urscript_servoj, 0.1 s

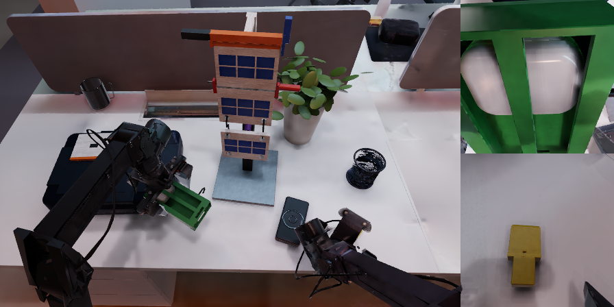R joints 27 91 42 -19 49 56, 321 -275 36, 54 -55 -63, -65 -76 11, 85. L joints -15 112 108 -82 12 -74, 370 176 146, -1 -22 -97, 87 -49 10, 78. Camera 4 -4 815, 61 6 -79, 5 -100 -3
servoj([0.4710, 1.5890, 0.7334, -0.3340, 0.8526, 0.9858]) # right
rq_move(7) # right
servoj([-0.2547, 1.9548, 1.8911, -1.4392, 0.2019, -1.2885]) # left
rq_move(28) # left

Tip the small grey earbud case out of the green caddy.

servoj([0.4728, 1.5825, 0.7387, -0.3317, 0.9040, 0.9889]) # right
rq_move(8) # right
servoj([-0.2020, 1.9350, 1.8951, -1.4225, 0.1866, -1.2832]) # left
rq_move(148) # left
